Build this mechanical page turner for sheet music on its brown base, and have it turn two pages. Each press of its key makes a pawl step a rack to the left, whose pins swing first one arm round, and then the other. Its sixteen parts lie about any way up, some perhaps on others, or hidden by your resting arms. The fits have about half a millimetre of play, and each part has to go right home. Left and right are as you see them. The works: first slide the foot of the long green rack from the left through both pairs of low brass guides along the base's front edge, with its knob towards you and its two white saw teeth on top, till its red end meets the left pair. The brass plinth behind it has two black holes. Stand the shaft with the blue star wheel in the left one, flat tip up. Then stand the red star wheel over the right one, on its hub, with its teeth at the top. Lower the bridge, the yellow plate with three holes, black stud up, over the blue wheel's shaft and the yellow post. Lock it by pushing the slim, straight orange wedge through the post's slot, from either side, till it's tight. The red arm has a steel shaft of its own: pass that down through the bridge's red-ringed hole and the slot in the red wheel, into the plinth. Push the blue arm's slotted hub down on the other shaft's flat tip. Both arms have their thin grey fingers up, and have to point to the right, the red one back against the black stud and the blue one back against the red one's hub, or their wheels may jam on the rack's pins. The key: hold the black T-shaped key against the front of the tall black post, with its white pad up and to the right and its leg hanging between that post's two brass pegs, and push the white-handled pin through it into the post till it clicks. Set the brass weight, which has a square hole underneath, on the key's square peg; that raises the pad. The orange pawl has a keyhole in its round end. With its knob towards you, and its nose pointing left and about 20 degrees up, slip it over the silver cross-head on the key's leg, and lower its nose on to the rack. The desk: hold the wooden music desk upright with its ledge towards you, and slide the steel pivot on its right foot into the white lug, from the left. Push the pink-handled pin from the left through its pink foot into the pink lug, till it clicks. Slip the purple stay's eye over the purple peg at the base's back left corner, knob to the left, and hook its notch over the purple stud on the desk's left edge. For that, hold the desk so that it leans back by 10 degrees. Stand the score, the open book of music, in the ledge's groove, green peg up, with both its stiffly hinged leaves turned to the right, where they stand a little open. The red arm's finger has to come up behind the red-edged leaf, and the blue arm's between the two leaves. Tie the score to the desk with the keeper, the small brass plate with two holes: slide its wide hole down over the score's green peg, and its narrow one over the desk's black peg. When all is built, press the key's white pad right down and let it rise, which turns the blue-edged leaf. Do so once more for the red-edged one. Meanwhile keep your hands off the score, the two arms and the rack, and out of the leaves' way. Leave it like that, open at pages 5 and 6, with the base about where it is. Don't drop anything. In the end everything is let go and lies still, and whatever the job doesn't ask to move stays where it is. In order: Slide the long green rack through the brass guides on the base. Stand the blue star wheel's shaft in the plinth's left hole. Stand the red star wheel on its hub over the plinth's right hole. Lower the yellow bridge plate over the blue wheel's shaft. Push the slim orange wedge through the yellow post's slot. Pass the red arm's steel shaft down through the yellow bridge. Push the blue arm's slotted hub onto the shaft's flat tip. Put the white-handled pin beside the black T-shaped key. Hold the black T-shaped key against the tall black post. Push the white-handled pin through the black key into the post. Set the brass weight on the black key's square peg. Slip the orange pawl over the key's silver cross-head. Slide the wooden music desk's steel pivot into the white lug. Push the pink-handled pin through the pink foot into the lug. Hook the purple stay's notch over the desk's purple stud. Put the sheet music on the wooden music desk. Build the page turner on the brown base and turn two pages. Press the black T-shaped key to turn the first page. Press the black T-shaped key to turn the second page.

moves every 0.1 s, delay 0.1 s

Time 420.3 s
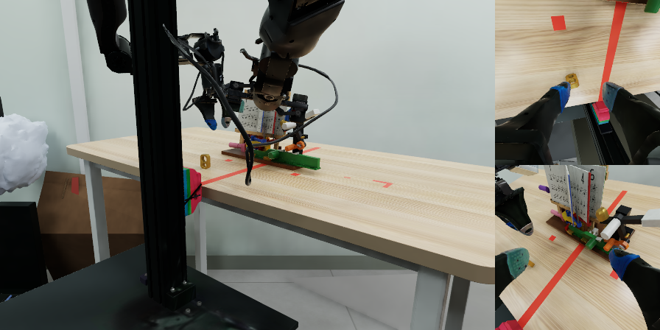C515 R510523449498540592598517495093e518474354 L483537471512597480576478439039e425488467

L490514499491497518500
L491513499491495518500
L493512499492495517500
L493511498492494516500
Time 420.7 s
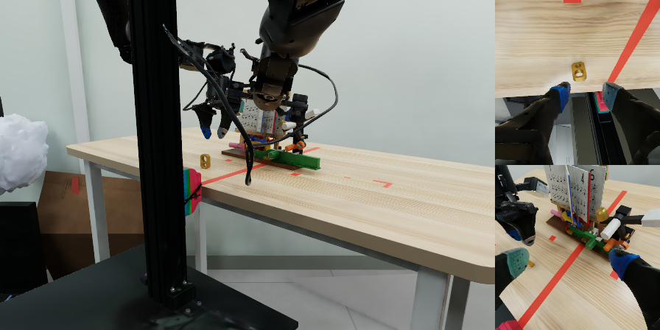C515 R510523449498540592598517495093e518474354 L479543468488593464583490446039e434482474

L493510499492493516500
L496506501496495510500
L498505503500498504500
L498505500
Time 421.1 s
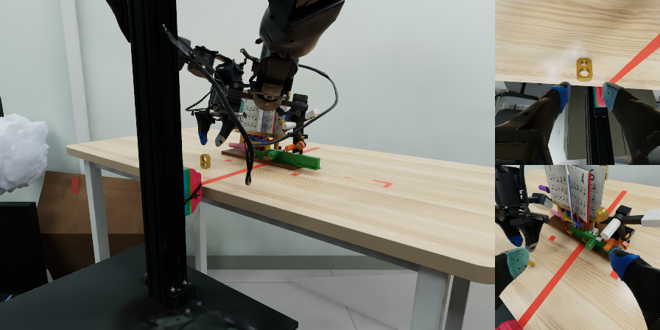C515 R510523449498540592598517495093e518474354 L477546467477587456588499452039e441480476

L498506498
L498507497
L497508496
L497508496
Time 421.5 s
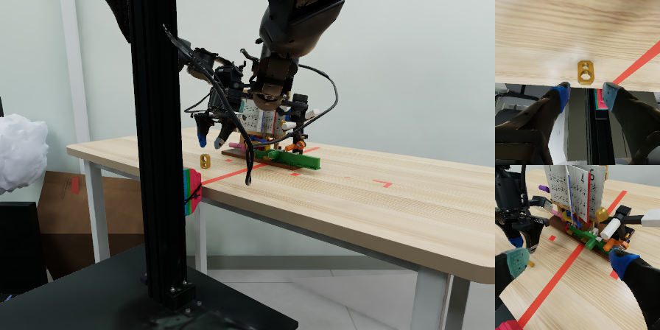C515 R510523449498540592598517495093e518474354 L476548467477587457587499452039e441480475

L498505497
L500502499
L501501500
hold
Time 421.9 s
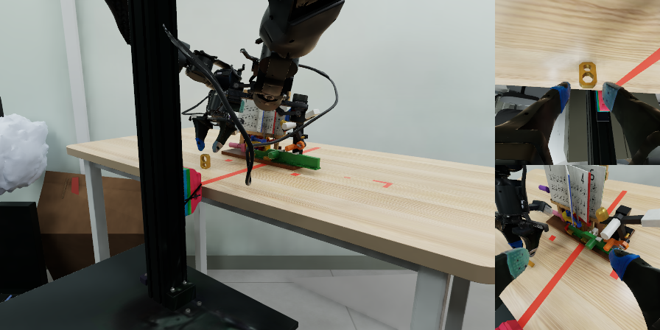C515 R510523449498540592598517495093e518474354 L475549466477587457587499451039e441481474

hold
hold
hold
hold
L498505497500501501500
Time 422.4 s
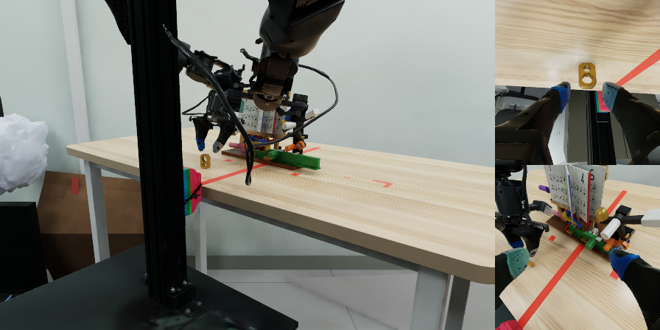C515 R510523449498540592598517495093e518474354 L476550466477587457588499452039e441481474

L498509494500501502500
L496510492
L496507494501501502500
L496506496
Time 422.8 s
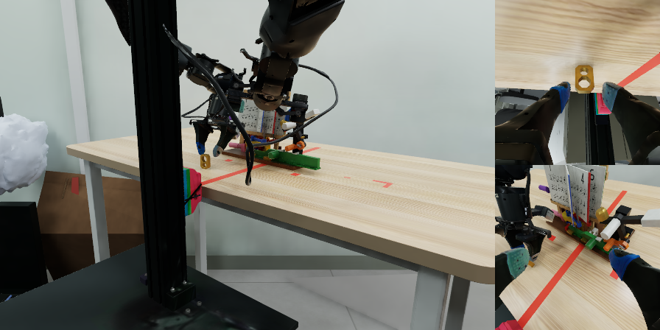C515 R510523449498540592598517495093e518474354 L476552464476587457587500451039e442482473

L498506496
L497508496499500500500
L497508497
L497507496
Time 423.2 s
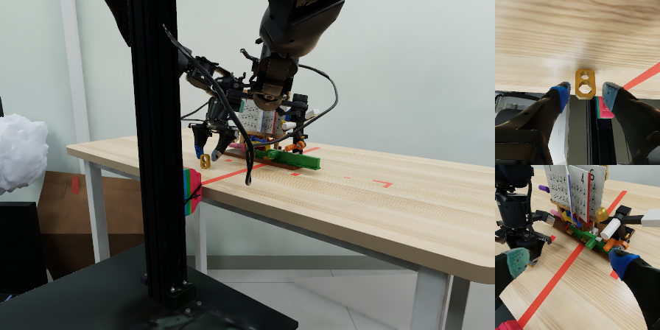C515 R510523449498540592598517495093e518474354 L474555462475587457587501450039e442483471

L498504497
L499502498500500500461
L499501500500500500461
L500501500500500500476
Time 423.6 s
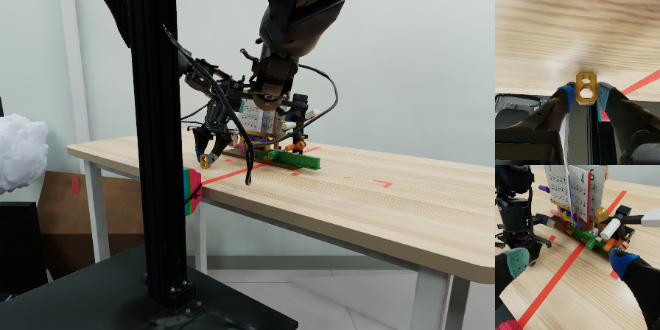C515 R510523449498540592598517495093e518474354 L474556461475587457587501450024e442484471

L499501500500500500477
L499501500500500500477
L500501500500500500477
L500500499
L500500499
L499501500
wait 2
R509492509500500506500 L502496503502502498490
R517484518499499512500 L503491507504504496490
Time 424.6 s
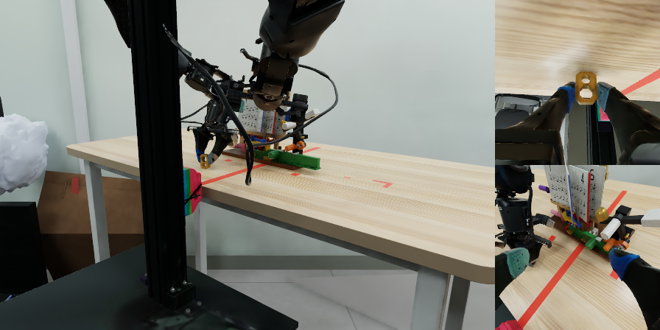C515 R510523449497540591598520495093e518474355 L474556462475587457587500450024e442484471

R522480520500500510500 L504489509504504495490
R522480519500500510500 L505490510505505493490
R523480518499499511500 L506491511507506491490
R525478519499500510500 L506492510507507491490
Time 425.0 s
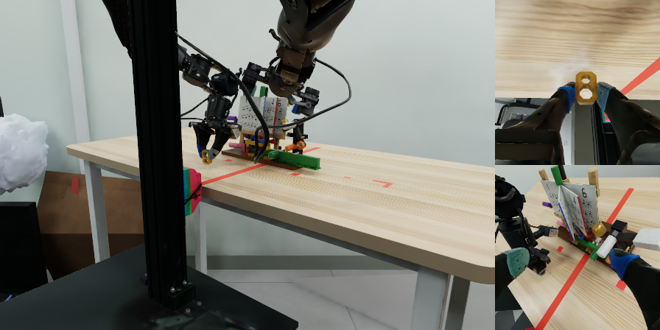C515 R518514457487540591592540496093e522474359 L476553465481592466582497443024e437483473

R525478518499500510500 L506490508506507491490
R524478518499500512500 L507488508506507491490
R525477519500500511500 L507487509506507491490
R523477521500500512500e501514523 L509485508506507490490
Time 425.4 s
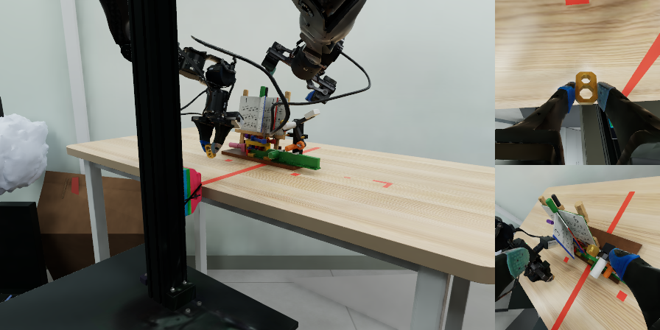C515 R526507463480540589585552495093e526475364 L478550468488596475577493436024e433482475

R524478522499500513500e499517528 L510482509507507490490
R522479520500501513500 L510482507507507491490
R522481523500501513500 L513477507507507490490
R520484527500500516500 L515472509508508488490
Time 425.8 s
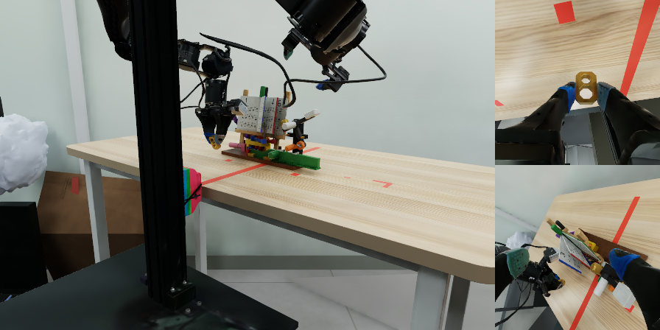C515 R535499470472538588575566495093e526480375 L481545470498599484569490428024e429480477

R516487523500501513500 L514476509507506490490
R513492524500501512500 L514473508507506490490
R510497528499500514500e499497544 L516468508508507489490
R507498526499500513500 L516469509508506490490
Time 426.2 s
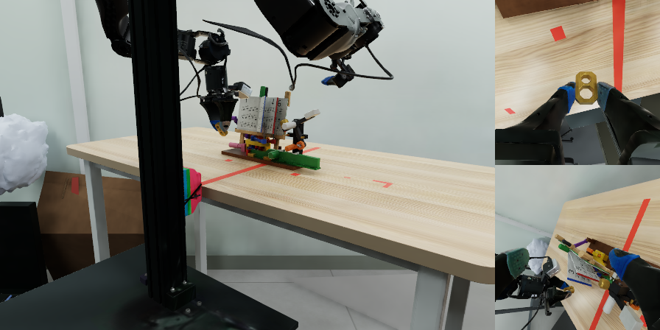C515 R541495482464533587559581494093e525482392 L487534473513599495558488420024e426478479

R505500520499500509500 L516469508507505491490
R504502516499500507500 L517467508507504490490
R501503516499499507500e496494526 L518463509508504489490
R498502510499499504500e493498521 L518463509508504490490
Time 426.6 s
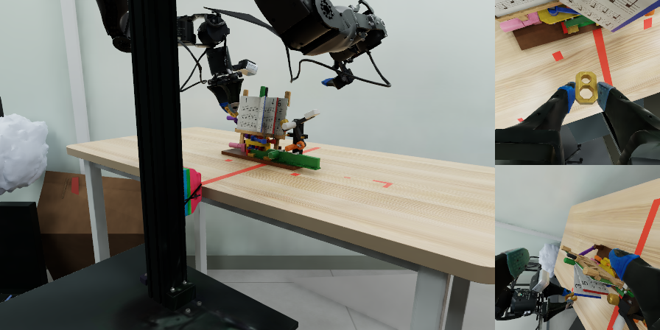C515 R543495487462530587551586493093e526480402 L492524475525597502552488416024e426475481

R498499505 L518463509508503491490
L518463509508503490490
L512475505506502494490
R498500501 L512476506506501494490
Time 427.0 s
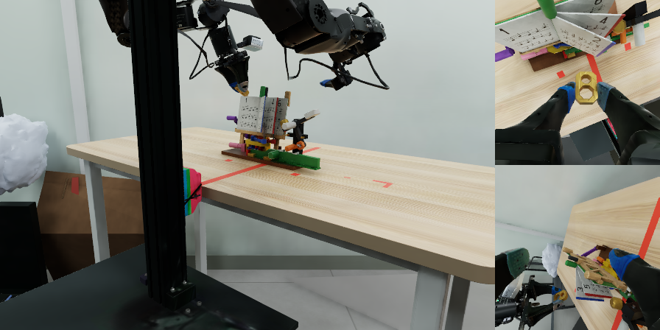C515 R543495489461529587549587493093e524480407 L500511478538592511547491412024e428472483

Re492502510 L516470508507501492490
R498500501e491502511 L520464509508501490490
R499497502 L513475506505501494490
L513477508505499494490
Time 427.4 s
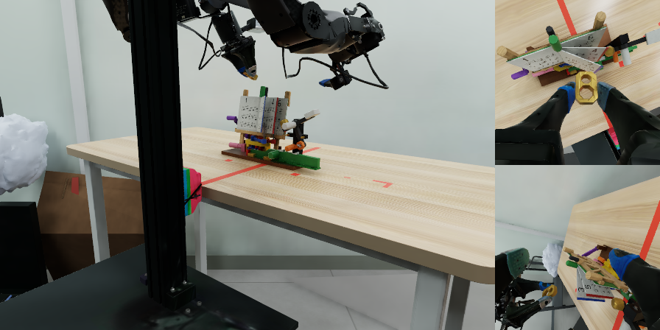C515 R543495490460529587549587493093e522480409 L505502481546587517546494411024e430469485

R500502499 L518473512508498492490
L521468515509497490490
L521475520510494489490
L521482527511490488490
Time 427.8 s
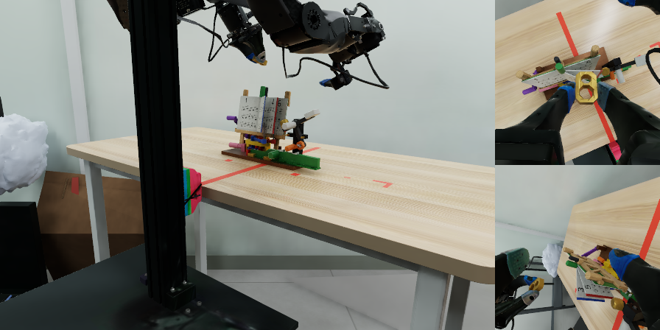C515 R543495489461529587549587493093e522480409 L512493485554579527548498412024e433468485

L514502527509486490490
L507519524506485493490
L500523512500490498490
L497519509500492499490
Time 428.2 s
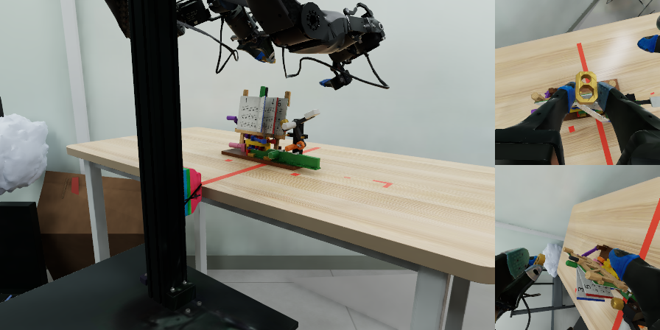C515 R543495489461529587549587493093e522480409 L517496495556568547563501422024e436476479

L497515510501492498490e500519483
L495520506499493500490
L496515505500494500490
L498508505501496499490
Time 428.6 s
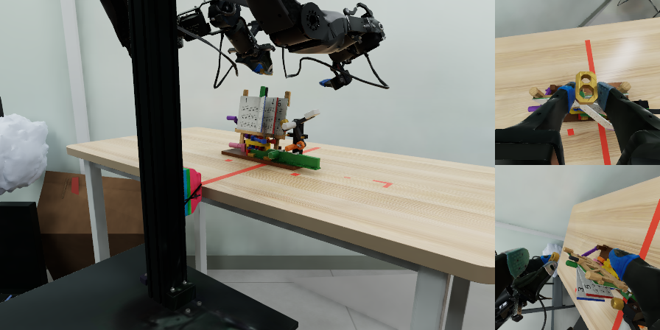C515 R543495489461529587549587493093e522480409 L515502499553566554570502429024e436483474

L500507503e502512485
L500506503500498500490e504513484
L500508501
L500508502
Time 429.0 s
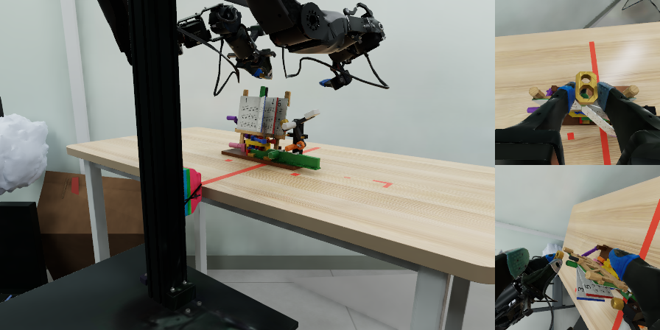C515 R543495489461529587549587493093e522480409 L515504499552565555572501430024e436486469

L500507503
L500506502500499500490e504510484
L500504501e506511481
L500503499
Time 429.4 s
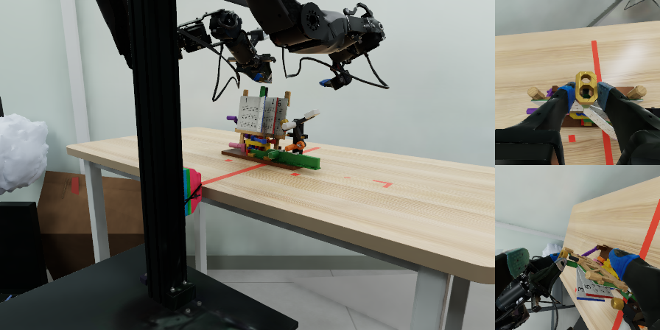C515 R543495489461529587549587493093e522480409 L515507500552564556572502431024e437489466

hold
L500498501
hold
hold
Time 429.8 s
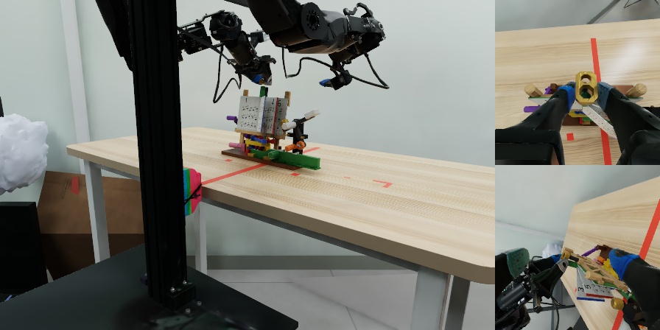C515 R543495489461529587549587493093e522480409 L515508500551565555573501431024e437490463

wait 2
L501501500
L501502500
L500504499499501500490
L500504499e502506488
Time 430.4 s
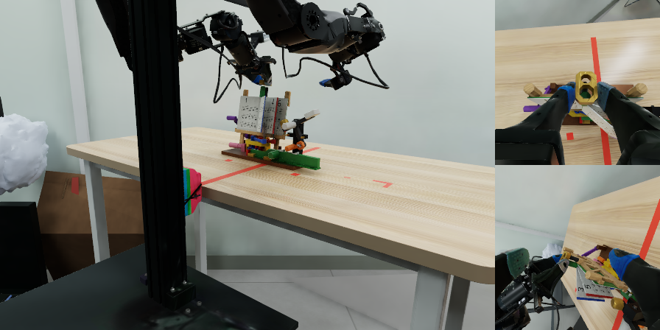C515 R543495489461529587549587493093e522480409 L515508500552565555572501431024e438491462

L499505500e503507486
L499508497
L499508498
L499508498
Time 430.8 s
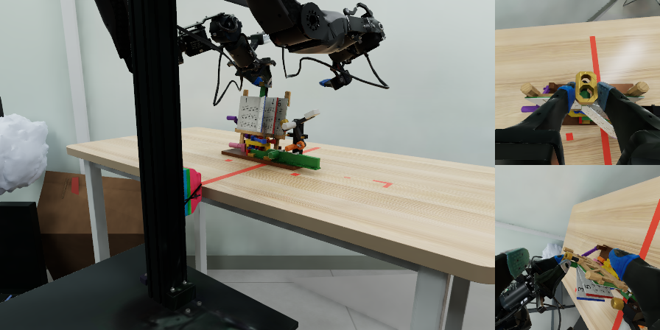C515 R543495489461529587549587493093e522480409 L515509500552565555572501431024e438492460

L499508498
L498510497
L499509498
L499507498
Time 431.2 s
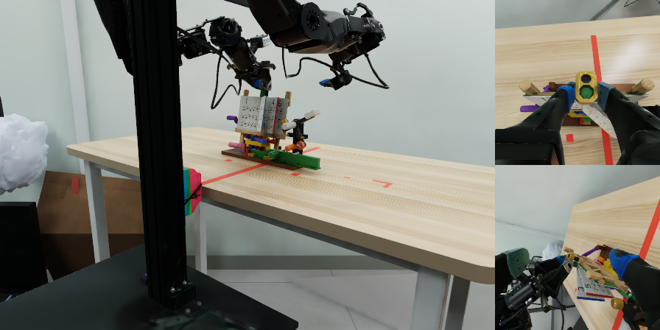C515 R543495489461529587549587493093e522480409 L515511500552565555572501431024e437493459

L499508498e500503492
L499508498e500503492
L499507497
L500504498
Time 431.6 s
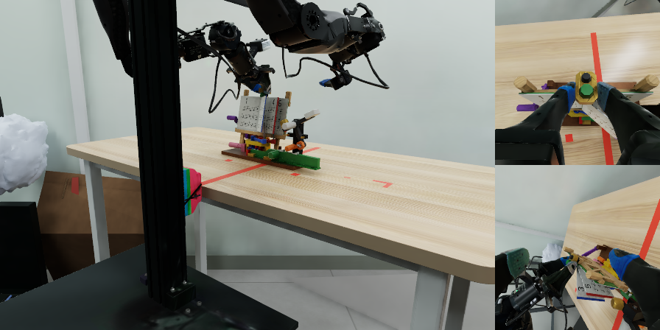C515 R543495489461529587549587493093e522480409 L515514499552565555572501431024e437493457

hold
hold
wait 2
L500501499500500500514
L500501499500500500506
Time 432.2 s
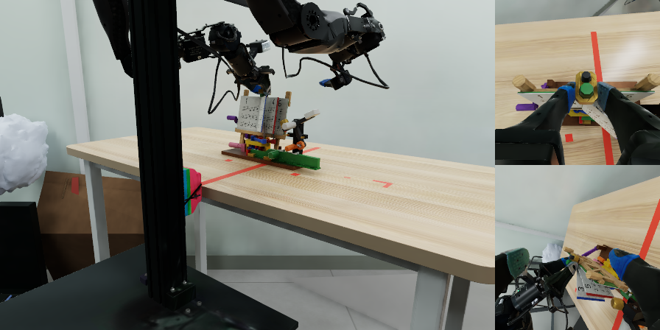C515 R543495489461529587549587493093e522480409 L515514499552565555572501431025e437494456

hold
hold
hold
hold
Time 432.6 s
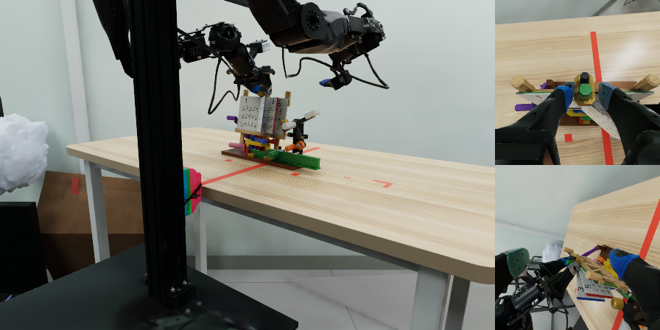C515 R543495489461529587549587493093e522480409 L515515499552565555572501431030e437494456

hold
L498494499
L497489497
L496481496
L494478496
L497485498
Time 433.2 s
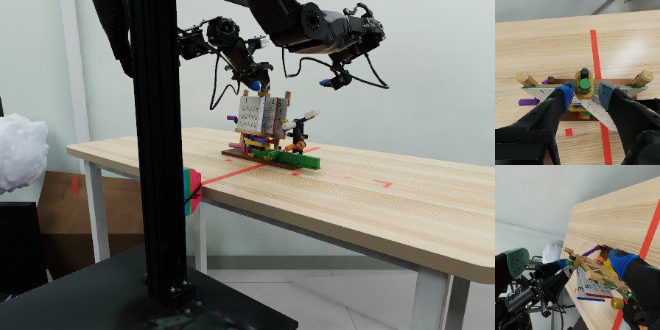C515 R543495489461529587549587493093e522480409 L513511497551567554572500431030e437494457

L500491501
L500497501
L500497501
L500497501
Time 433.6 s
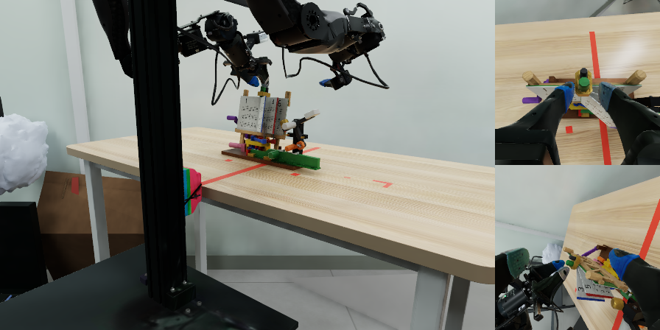C515 R543495489461529587549587493093e522480409 L513509496552566554572500431030e436493457

L500497501
L500498501
hold
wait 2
R499506492494500496460 L490500493504506500540
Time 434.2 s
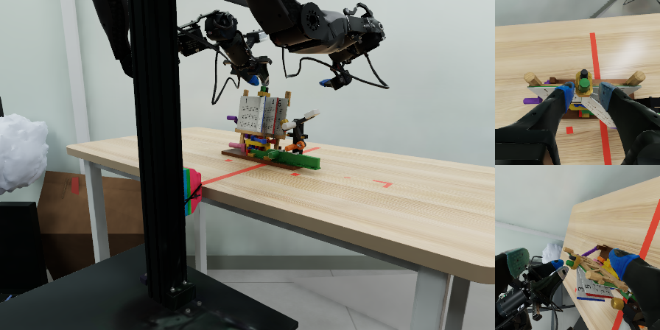C515 R543495489461529587549587493093e522481409 L513508497552566555572501431030e435493457

R498512484488500491460 L480500485507511499540
R497514480487499489460 L472506477506511499540
R498514479488500490460 L472508474505509499532e459504479
R499511483490500492460 L477507478503507500519e467502479
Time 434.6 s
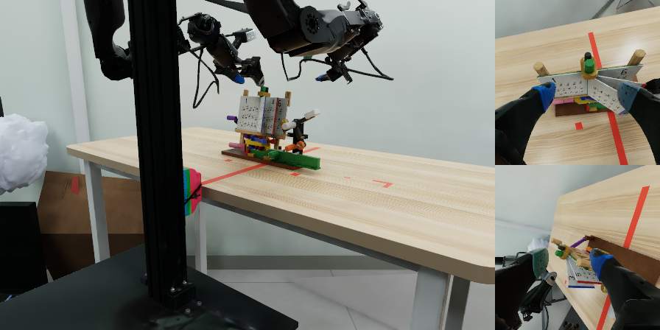C515 R542499483465547581559578480031e521483404 L504509490560560553562508422087e422494454

R498512483490500492469 L475507479503506500507
R498512481489500491487 L472505481505506499500
R498512482490499492500e508499480 L475508480503505500500
R498513480489499491500e510497477 L477507481502505500500
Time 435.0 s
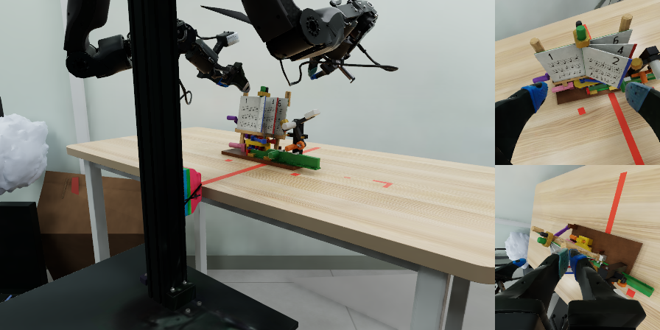C515 R541503478470560574566569471000e521485400 L495511483564557552556511418094e409492449

R498516476485500489500 L475505481503506499500
R496517476484500489500 L477506483503505500500
R496515477486499489500 L483506486502504500500
R498509485491499493500e509493485 L491503492
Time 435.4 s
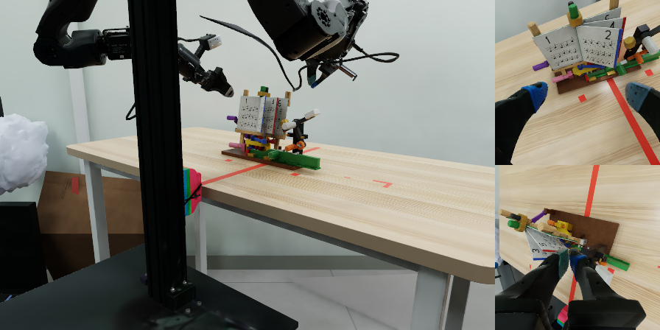C515 R540509469480576562575552460000e523484392 L487512476569553549550515415094e397487445

R498509487491500494500e512490486 L495502497
R500510486489500491500
R499507488491499492500
R499505490492499493500
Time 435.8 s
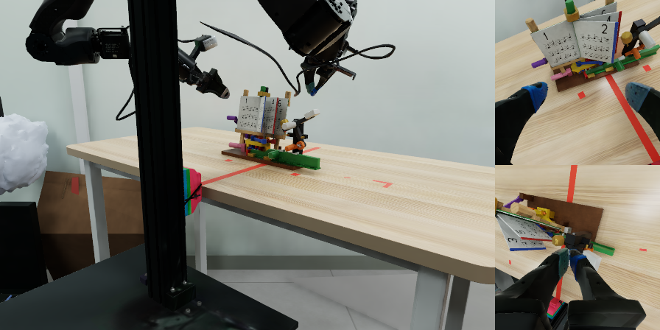C515 R538514463488586549580537454000e527482388 L485513475569553549549515414094e395485444

R501505491492500493500e510490496
R500504493492500494500e512488497
R502504493493500494500
R501504494491500493500
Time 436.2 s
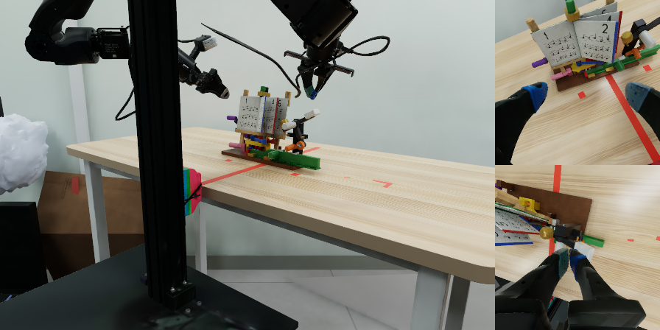C515 R538515461495591541583526451000e529479387 L485513475569553549549515414094e395485444

R501505492488500491500
R500503496491499492500e510488506
R498501500496499497500e508490502
R502500498
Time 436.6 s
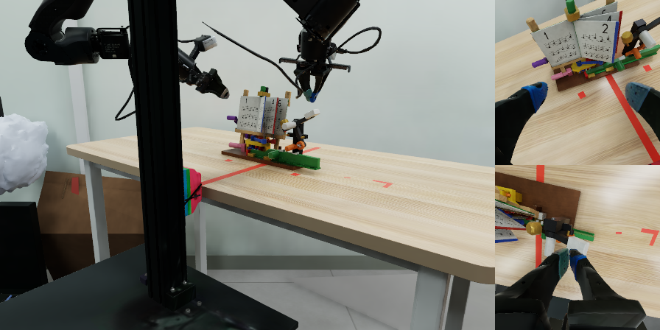C515 R538517459504596529585512449000e531477390 L485513475569553549549515414094e395485444

R503500498
R502500498
R501500498
hold
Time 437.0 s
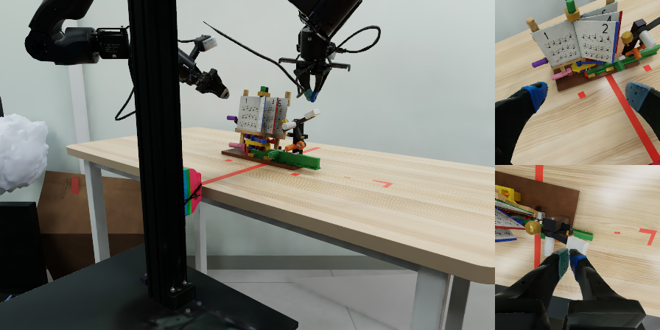C515 R539517458505596528585511449000e532476390 L485513475569553549549515414094e395485444

hold
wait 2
R500503500
R500506500
R499508499
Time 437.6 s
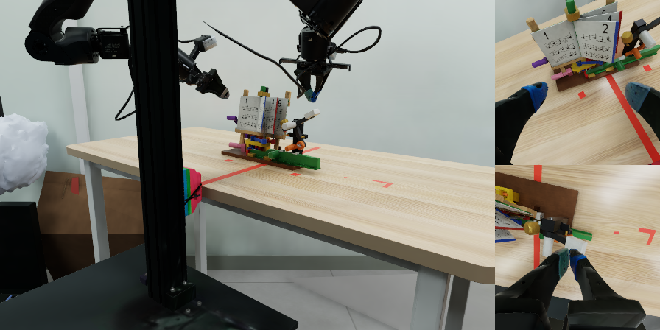C515 R539517458505596528585511448000e532476389 L485513475569553549549515414094e395485444

R498507499
R499508499e503496497
R500508500501500501500e503496497
R502507498
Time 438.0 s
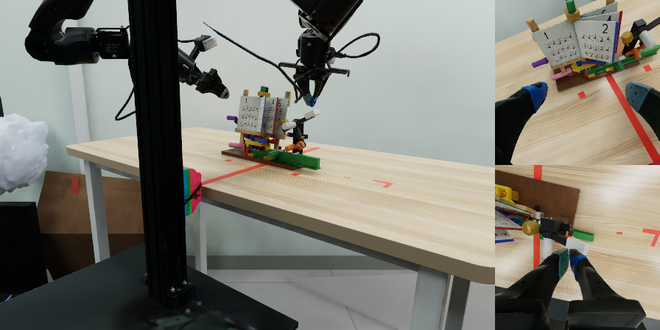C515 R538520458504596529585512449000e532476389 L485513475569553549549515414094e395485444

R503506497
R503506496
R504508495
R503506496
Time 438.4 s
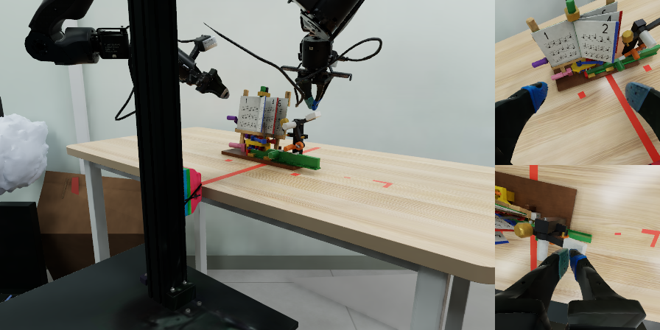C515 R540522458505595529585512448000e533475388 L485513475569553549549515414094e395485444

R503506496
R503507497e502497498
R503508496e502497498
R502509495
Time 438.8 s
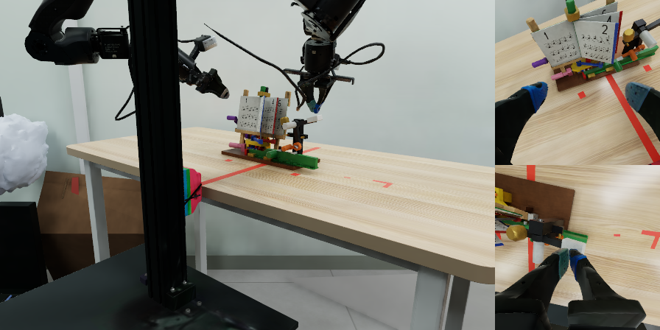C515 R541524457504595530585513448000e533475387 L485513475569553549549515414094e395485444

R503508496
R502510495
R501511495
R499511496
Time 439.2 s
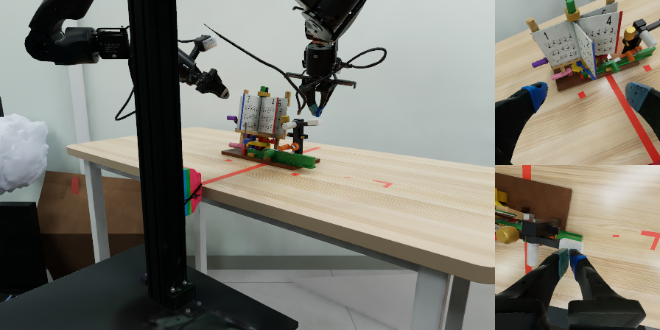C515 R542526456505595530584512448000e533475386 L485513475569553549549515414094e395485444

R498511497
R498511498
R499511498
R498511499
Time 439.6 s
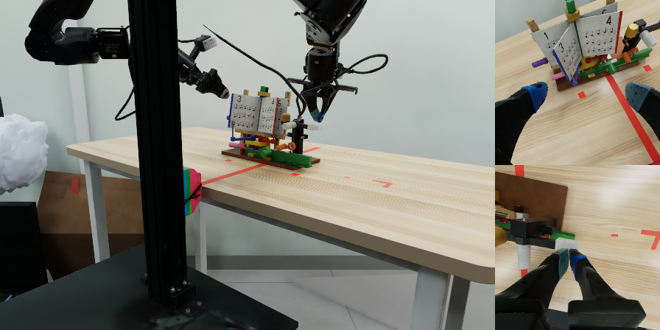C515 R543529456505595530584512447000e532476386 L485513475569553549549515414094e395485444

R497508499
R497507499
R497509500
R497510500
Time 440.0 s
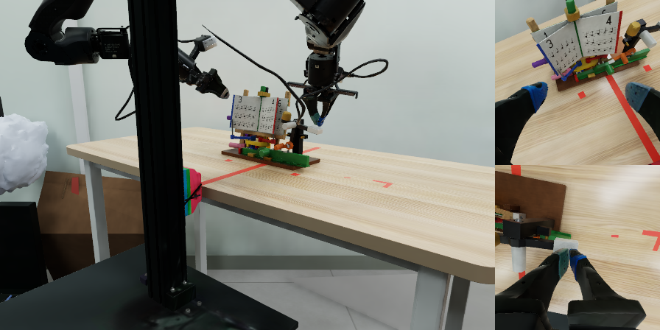C515 R543531456505595530584512447000e532476386 L485513475569553549549515414094e395485444

R496511499
R496510500
R495510501
R496507501
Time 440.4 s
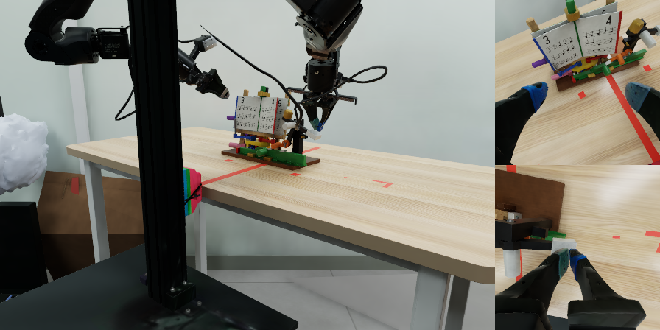C515 R543534455505595529584512447000e531477386 L485513475569553549549515414094e395485444

R496504500
R497502500
R497502500
R497502501
R497502501
R497501501
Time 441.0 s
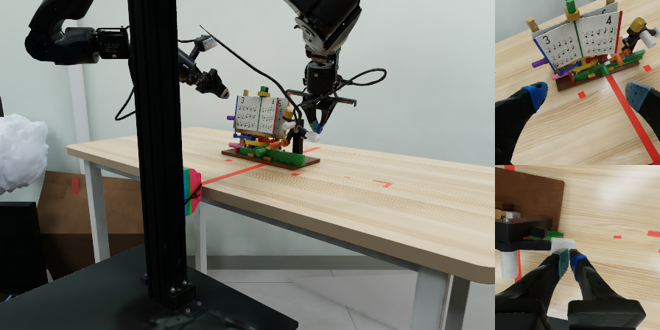C515 R542535455505596529584512447000e531478387 L485513475569553549549515414094e395485444

R497501501
R498501500
R498501500
R498501500
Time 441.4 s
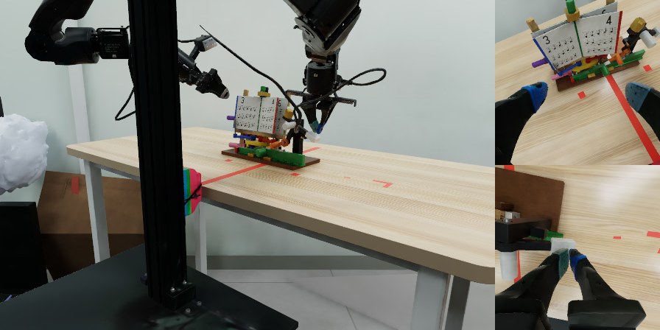C515 R542535455505596529584511447000e531478387 L485513475569553549549515414094e395485444

R498501500
R498501500
R499493500
R499486499
R501481500
R505481500
R507480502
